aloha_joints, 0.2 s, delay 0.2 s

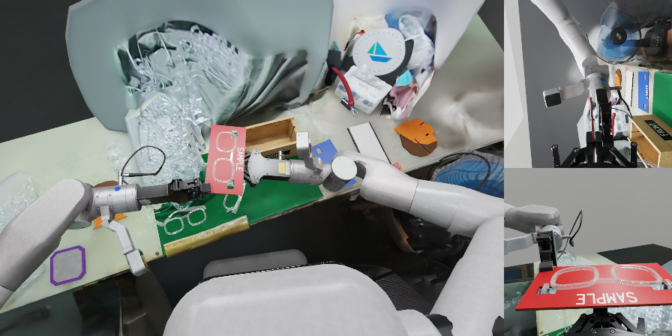R joints 50 53 -84 -104 66 -24 26, 367 29 246, 20 97 10, 98 -19 -6, 0. L joints -70 80 90 -113 30 -52 18, 307 90 283, 1 -99 -11, -4 11 -99, 3. Camera 119 20 844, 37 -5 -93, -15 -99 0
[-1.224, 1.403, 1.566, -1.970, 0.521, -0.902, 0.311, 0.04, 0.868, 0.919, -1.466, -1.814, 1.146, -0.418, 0.448, 0.00]

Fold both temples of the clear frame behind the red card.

[-1.224, 1.403, 1.566, -1.970, 0.521, -0.902, 0.311, 0.00, 0.839, 0.914, -1.474, -1.688, 1.167, -0.496, 0.558, 0.00]
